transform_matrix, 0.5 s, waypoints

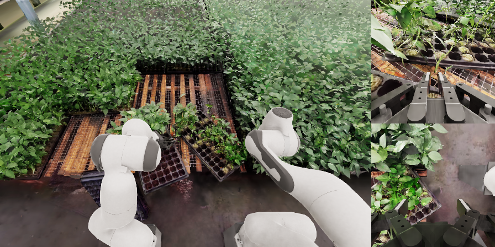R 334 -305 299, 0 -1 -100, -100 1 0, 85. L 556 139 83, 49 -71 -50, -79 -60 8, 14. Camera -93 62 1107, 62 -1 -79, -1 -100 1
right matrix: -0.006 -1.000 0.004 0.334 -1.000 0.006 -0.006 -0.305 0.006 -0.004 -1.000 0.299; gripper: 0.085
left matrix: 0.355 -0.793 0.494 0.556 -0.354 -0.604 -0.714 0.139 0.865 0.079 -0.495 0.083; gripper: 0.014

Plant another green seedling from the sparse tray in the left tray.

left matrix: 0.354 -0.796 0.492 0.509 -0.355 -0.600 -0.716 0.160 0.865 0.079 -0.495 0.112
